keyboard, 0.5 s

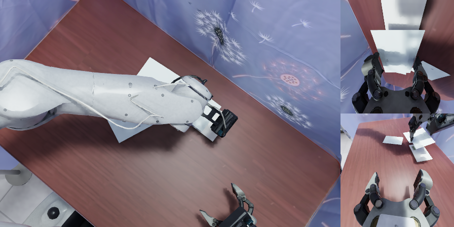R 130 851 -56, -60 34 72, 77 1 63, 100. L 74 885 198, 16 97 21, -59 26 -77, 84. Camera 956, 1 98 19, 100 -1 0

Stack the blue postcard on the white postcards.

R> x1 L> d17 f7 s7 x7
